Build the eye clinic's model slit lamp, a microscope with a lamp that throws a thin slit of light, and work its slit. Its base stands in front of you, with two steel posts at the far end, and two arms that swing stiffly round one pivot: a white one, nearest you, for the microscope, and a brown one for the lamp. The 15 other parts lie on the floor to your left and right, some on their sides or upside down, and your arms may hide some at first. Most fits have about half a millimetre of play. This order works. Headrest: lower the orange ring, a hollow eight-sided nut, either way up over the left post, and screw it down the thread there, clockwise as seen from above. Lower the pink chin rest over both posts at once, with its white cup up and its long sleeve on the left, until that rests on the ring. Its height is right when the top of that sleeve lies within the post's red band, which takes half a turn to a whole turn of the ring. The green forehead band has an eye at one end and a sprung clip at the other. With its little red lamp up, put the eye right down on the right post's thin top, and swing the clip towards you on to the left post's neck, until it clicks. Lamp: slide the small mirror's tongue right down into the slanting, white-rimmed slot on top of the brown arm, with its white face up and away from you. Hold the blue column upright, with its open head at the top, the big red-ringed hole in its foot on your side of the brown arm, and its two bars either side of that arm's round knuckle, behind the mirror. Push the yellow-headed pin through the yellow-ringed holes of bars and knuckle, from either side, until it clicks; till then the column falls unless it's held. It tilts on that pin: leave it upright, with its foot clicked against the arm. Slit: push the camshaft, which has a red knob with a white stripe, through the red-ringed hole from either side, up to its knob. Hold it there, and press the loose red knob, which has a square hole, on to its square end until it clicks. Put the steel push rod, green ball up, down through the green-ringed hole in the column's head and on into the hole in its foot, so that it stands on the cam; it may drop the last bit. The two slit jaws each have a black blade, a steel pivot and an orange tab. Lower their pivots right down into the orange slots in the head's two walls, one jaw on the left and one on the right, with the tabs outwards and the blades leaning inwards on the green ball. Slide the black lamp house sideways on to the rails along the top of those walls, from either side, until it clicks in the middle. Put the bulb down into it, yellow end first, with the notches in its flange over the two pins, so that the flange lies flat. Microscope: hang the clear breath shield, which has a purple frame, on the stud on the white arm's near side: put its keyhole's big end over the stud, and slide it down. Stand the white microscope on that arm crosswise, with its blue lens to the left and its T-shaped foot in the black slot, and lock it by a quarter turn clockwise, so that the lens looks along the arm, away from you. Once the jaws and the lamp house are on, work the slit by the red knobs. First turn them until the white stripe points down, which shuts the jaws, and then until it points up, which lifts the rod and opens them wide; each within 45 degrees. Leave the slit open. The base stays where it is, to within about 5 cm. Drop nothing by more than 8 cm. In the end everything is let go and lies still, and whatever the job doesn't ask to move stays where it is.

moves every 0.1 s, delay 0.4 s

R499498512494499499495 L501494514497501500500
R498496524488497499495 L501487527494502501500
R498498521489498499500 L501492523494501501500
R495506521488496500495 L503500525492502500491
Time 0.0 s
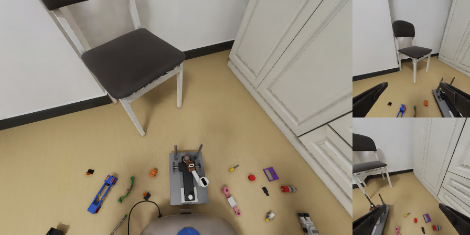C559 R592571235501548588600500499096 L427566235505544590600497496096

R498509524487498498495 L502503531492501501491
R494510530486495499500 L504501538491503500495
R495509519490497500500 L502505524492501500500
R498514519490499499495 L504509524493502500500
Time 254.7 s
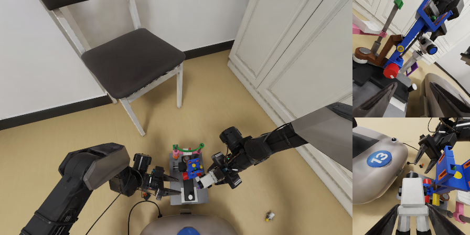C559 R531643268458588477452500588046 L500658260594533488515432428060

R500502499
hold
hold
R501503499
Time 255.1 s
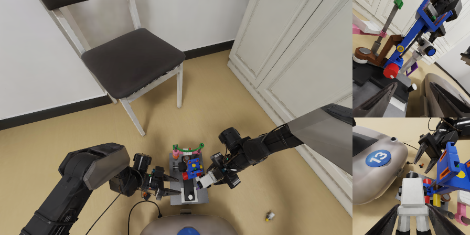C559 R530644268458587476452500588046 L500658260594533488515432428060

R501506499
R500506499
R500504499
hold
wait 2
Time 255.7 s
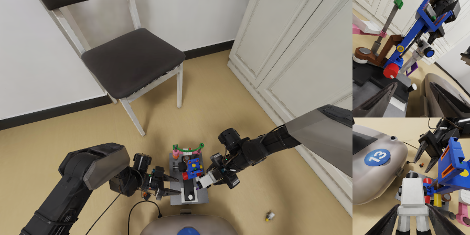C559 R530646268458588477452500588046 L500658260594533488515432428060

R501500500500501501490
R501498501500503501490
R501498501500504500490
R501498500501503500490
R501499500501503500490
R501499499500504500490
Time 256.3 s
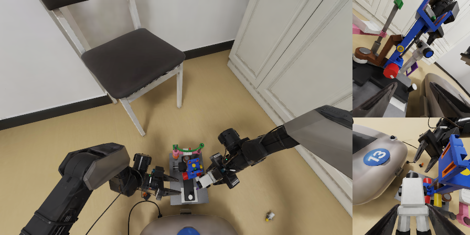C559 R530646268457587477453500588046 L500658260594533488515432428060

R501499499500504500490
R501499499500505500490
R501499499500505500490
R501498499501505500490
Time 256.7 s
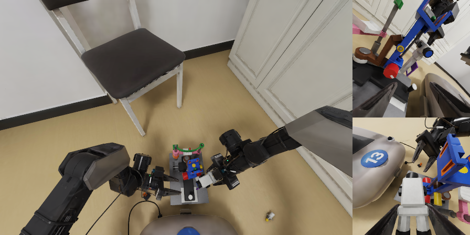C559 R530646267456587479457500590046 L500658260594533488515432428060

R501499500501505500490
R502499499501505500490
R500499497500508499490
R498498496500512499490
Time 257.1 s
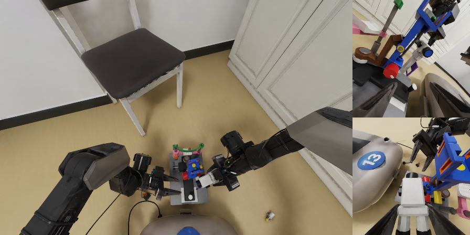C559 R530646267454587482463500593046 L500658260594533488515432428060

R499498495501514500490
R500498496501514500490
R500498496501514500490
R501499496501514499490
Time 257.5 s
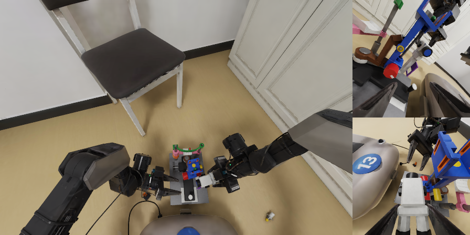C559 R530646266453587486474501596046 L500658260594533488515432428060

R500501494501514500490
R501503493500514499490
R500502493500514499490
R501502492500514499490
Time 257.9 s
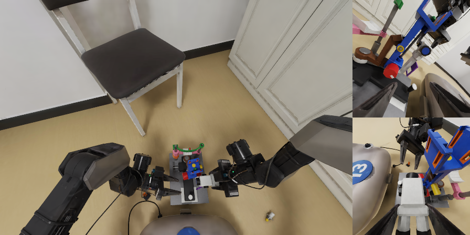C559 R531646265451587497495501600046 L500658260594533488515432428060

R500502492500514499490
R499502492499514499490
R499501493499514499490
R499502492500514500490
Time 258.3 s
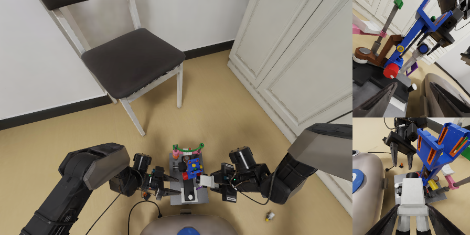C559 R531646264451587507517501599046 L500658260594533488515432428060

R498502492500514500490
R498501492499513500490
R498501492499514499490
R497501493500514499490
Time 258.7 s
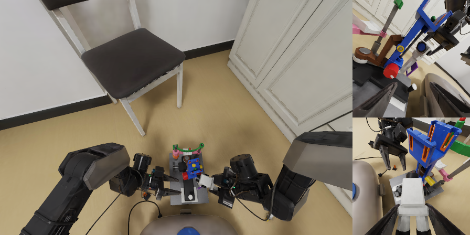C559 R530646263454587518537501593046 L500658260594533488515432428060

R497501493500513499490
R497501493499513500490
R497501493499514500490
R497501493500513500490
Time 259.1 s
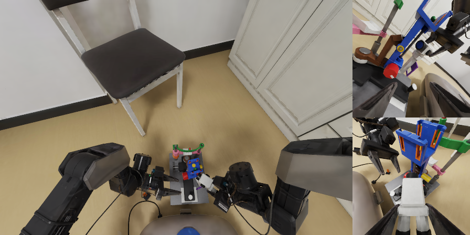C559 R530646261459587527557501582046 L500658260594533488515432428060

R496501494500513500490
R495501495500514500490
R495500495499514500490
R495500495499513500490
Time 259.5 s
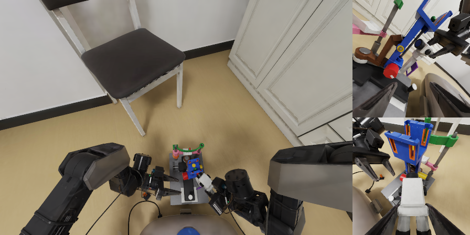C559 R529646260466587535573501568046 L500658260594533488515432428060

R496500496500507500490
R497500497
R498500498
R500501498
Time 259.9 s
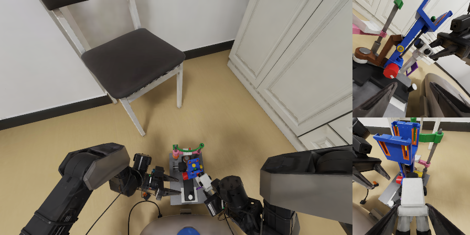C559 R528646259474587542586502551046 L500658260594533488515432428060

R500501498
R500501498
R500501498
hold
R500501499499500500514
R500500499499500500512
R500500500500500500508
R499498502
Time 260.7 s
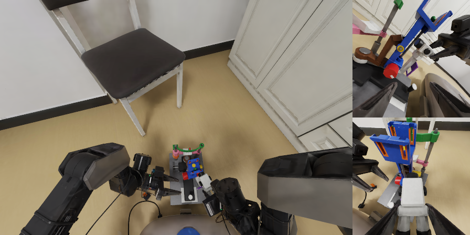C559 R528646259476587543588501547046 L500658260594533488515432428060

hold
hold
R502487498 L491507507500498507493
R504474494502500501500 L483515513499496513493
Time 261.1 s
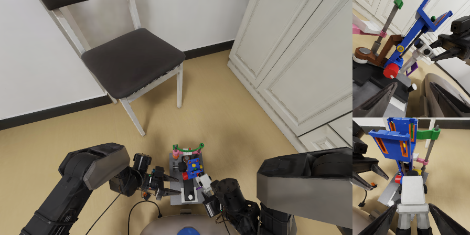C559 R528647259476588542588501547057 L500658260594533488515432428060

R506469490501500501500 L475519515498496516489
R505470487 L472519515499496517492
R506471487 L470518511498497518489
R506472486500499500500 L469518507497498517492
R503481491 L481509506498499510500
R499490497 L479508505498499510492
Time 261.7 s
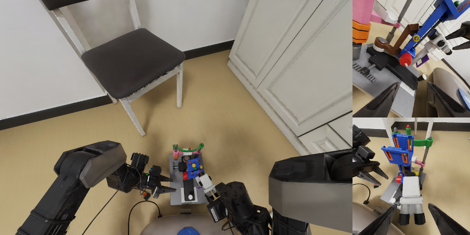C559 R530640256477587543589501546057 L493666262586550491531434432049

R499497500 L472512503497499515492
L479507503498499510500
L478505503498500510492
L471509500496501514493
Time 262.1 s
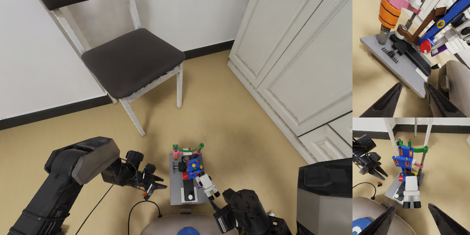C559 R532632252476587543588501547057 L482673263575566490546438436038

L478506502498500510500
L476505501498501510500
L470506496496502513500
L477504498496501510500
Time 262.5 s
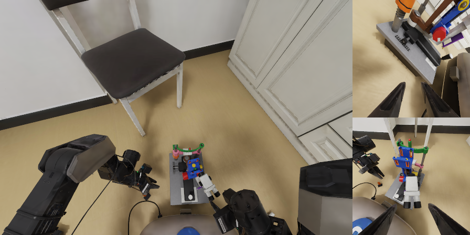C559 R532632252476587543588501547057 L472677262562577486556444439027

L478504497496501509500
L478506494496502509500
L478507492495502509500
L483506494496501507500
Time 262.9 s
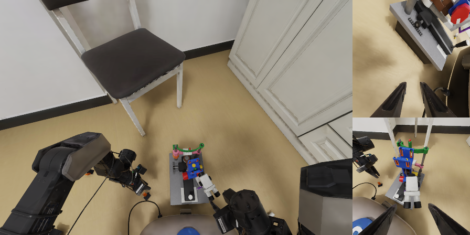C559 R532631252476587543588501547057 L462680261548585480564450441025

L491508496498501504500
L495511496
L497512496499501502500
L497511495
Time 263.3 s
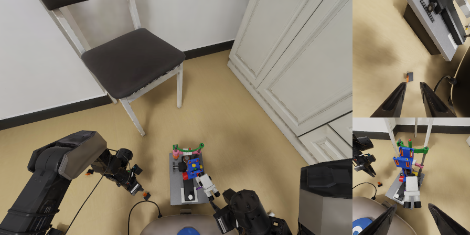C559 R532631252476587543588501547057 L454682259537589475568455442025

L498509496
L498508497499501501500
L498508498
L498508498499501502500
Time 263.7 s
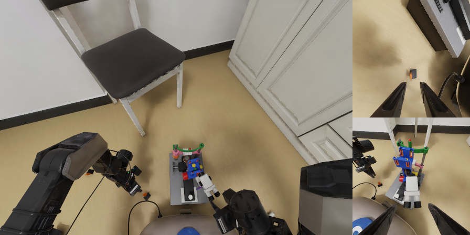C559 R532631252476587543588501547057 L452685258534590473569457442025

L498505498
L500502498
hold
hold
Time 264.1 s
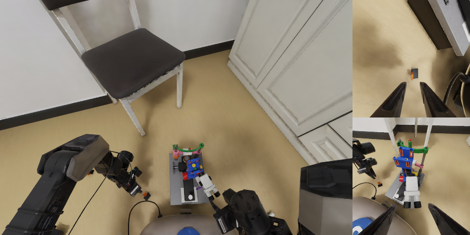C559 R532631252476587543588501547057 L451688257533590472570457442025

hold
L505508499501501499500
L509515497
L509520493
L510520490
L508520491
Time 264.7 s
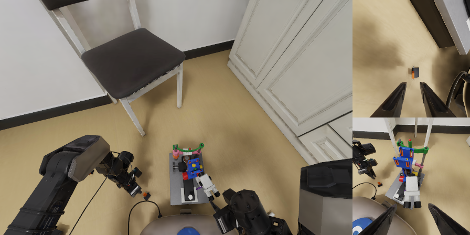C559 R532631252476587543588501547057 L451689257532591472570458442025

L507520491501501500500
L504514493
L502508493499500500500
L501504498
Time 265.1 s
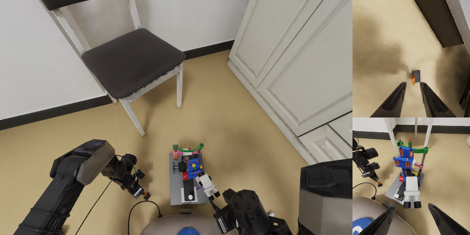C559 R532631252476587543588501547057 L453696255532591472569457442025

hold
L501500500499500500474
L500500499499500500474
L501500500500500500488
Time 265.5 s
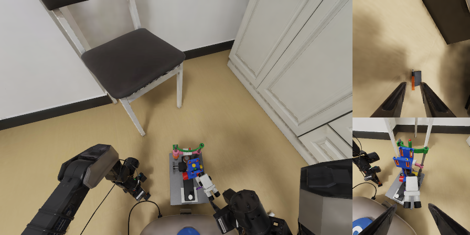C559 R532631252476587543588501547057 L454701253532591472569458441025

hold
hold
hold
L502492503501500499496
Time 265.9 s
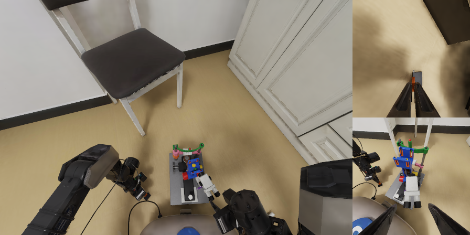C559 R532631252476587543588501547057 L454701253532591472569458441005

L503484506
L501473504
L500465506
L500475506
L501488508
L501496507
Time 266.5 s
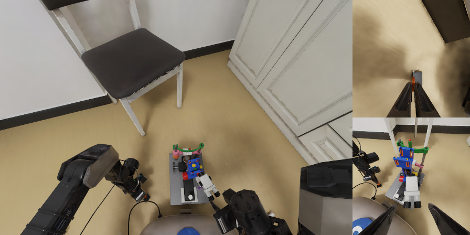C559 R532631252476587543588501547057 L455698251532590471569457442005

L501498503
L501498502
L501499502
hold
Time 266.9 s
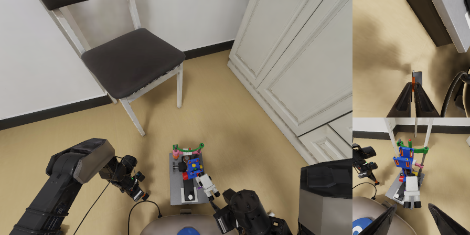C559 R532631252476587543588501547057 L454691253532591472569458441005

hold
R494500505493503503500 L502488500500500501496
R487500509486505506500 L504476501500499502496
R484491519486507507493 L517474504503496507496
R488485522487509506493 L529479509507493512496
R493487517493506504500 L527486505505497507496
R494485516493506504500 L528487502506497505496
R495485511487508504500 L527488504508491509496
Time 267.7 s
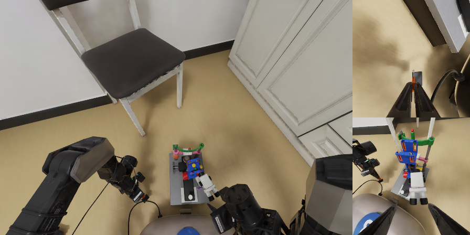C559 R529632250474592529589511544055 L455686252530591472572459444005

R496487513492506503500 L523489501506495506496
R498487515492506503492 L527486501507496503496
R499487509486507504492 L526485503509490506496
R500490511492506503500 L521488501507494503496
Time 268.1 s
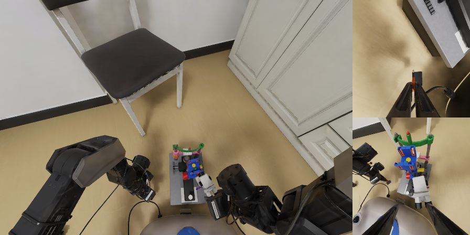C559 R526628253471594516592522533050 L465682254519597482582475449005

R501490513492506503500 L526486499508495501496
R501491508486508503500 L524484501510489503496
R501493511484510503493 L531478499511488502496
R502496511484509503493 L535475498512488500496
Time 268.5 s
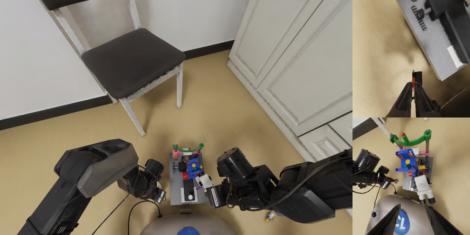C559 R525624256468595503593531521043 L475677254513599493589486457005

R503499511484509503493 L531475498512488498496
R504501510484510502500 L529475497511488497496
R503501511484511502500 L526475497511487496496
R503501511484511503500 L526474497511487495496
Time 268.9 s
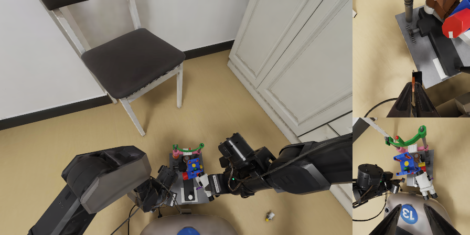C559 R524620257463592487592538505038 L485671254508599509596495471005

R501504510485511503500 L523474496510487494496
R501507508485511503500 L522474497510488494496
R494514500491506502500 L520475497510487493496
R490521494497502500500 L520475496509487492496
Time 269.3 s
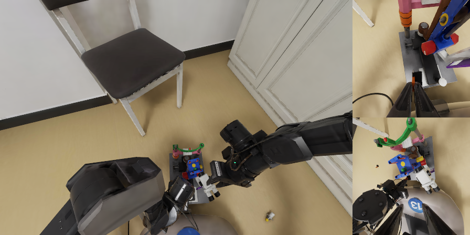C559 R525618260456585472590541484033 L496662253508596526599494490005

R491515494 L518476496508488492496
R496508494 L517476497509487492496
R499503498 L515476497508487491496
L514478496507488491496
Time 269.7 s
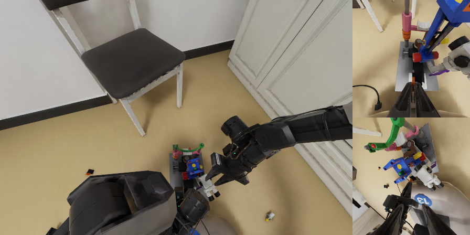C559 R524620262449579465585540467033 L504652251510591541598485509005

L512481497507487491496
L512485497507487491496
L510487498507487492496
L509488500507487492496
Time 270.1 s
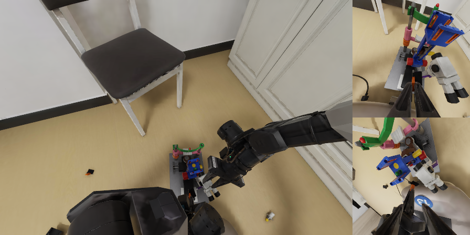C559 R522623260449578464586540467033 L510644250511584553592472525005

L508491505506487491496
L507493508506486491496
L503497506504491496496
L503499505503492497496
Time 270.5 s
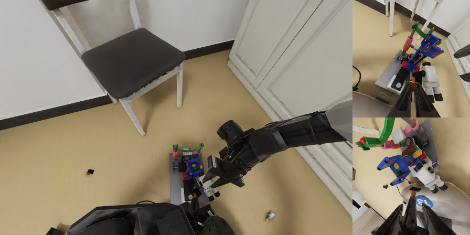C559 R522623260449578464585540467033 L514636250510577563581457539005

L502499507504490495496
L503498507504491495496
L502499506504492496496
L502498506504492496496
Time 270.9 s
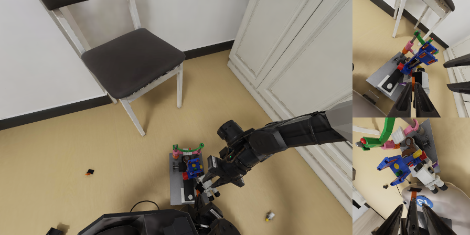C559 R522623260449578464585540467033 L516634252507571570569446548005

L502497506503491495496
L501498505503493496496
L501498503502497499496
hold
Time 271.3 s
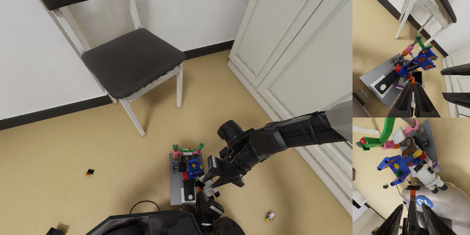C559 R522623260449578464585540467033 L517633255502567574559439553005

hold
hold
hold
R496506498
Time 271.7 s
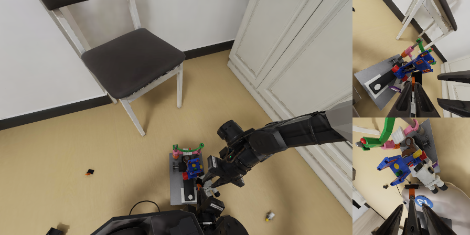C559 R522623260449578464585540467033 L517632257500565576551434556005

R493512495
R492514492
R493513492
R494510494
R495508496
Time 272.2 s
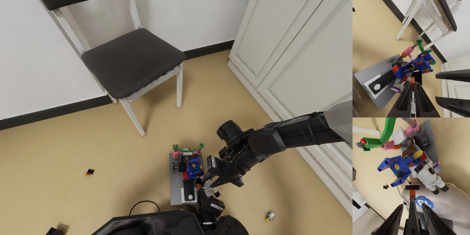C559 R521624260449578465585541467033 L517631257499564577551434556004

R496507496
R496507496500499500500
R496507496
R496506497
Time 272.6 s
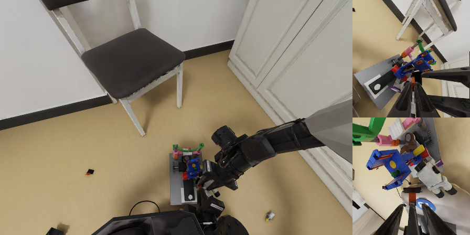C559 R519628258449578464585540467033 L517632257499564577551434556004

R497504498
R497503499
R498502500
hold
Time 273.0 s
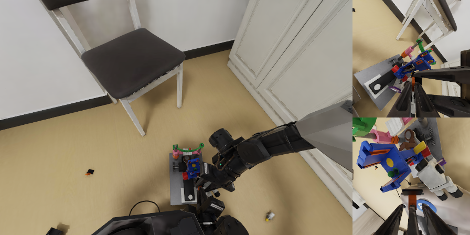C559 R517631257449578464586540468033 L517632257499564577551435556004

R499500501500500500467
R499500501500500500467
R500500501500500500482
R500500501500500499486
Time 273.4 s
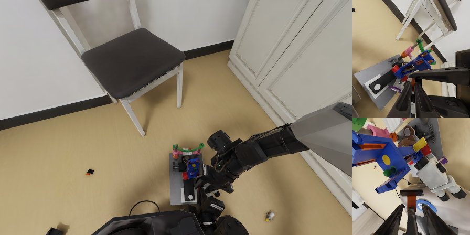C559 R517632256450578463586540468033 L517632257499564577551435556004

R500500501500500500486
R500500501501500500486
hold
hold
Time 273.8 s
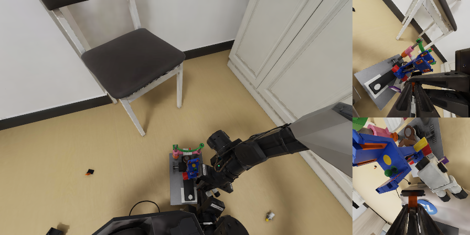C559 R516632256450578463586540468015 L518632257499564576551434556004

hold
hold
L500500500500500500514
L500500500500500500509
L500500500500500500505
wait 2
